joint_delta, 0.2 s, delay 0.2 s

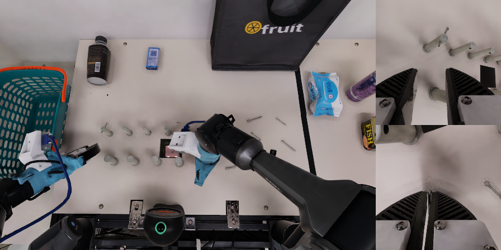R joints 43 101 -60 6 58 -31, 193 -68 24, -11 2 -99, 95 -31 -11, 5. L joints 38 61 -17 -58 53 65, 220 256 75, 58 -40 -71, 4 -86 51, 32. Camera 107 -24 691, 29 1 -96, 1 -100 -1

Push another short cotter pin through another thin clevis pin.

R504490391494553683497 L500500500500500500501
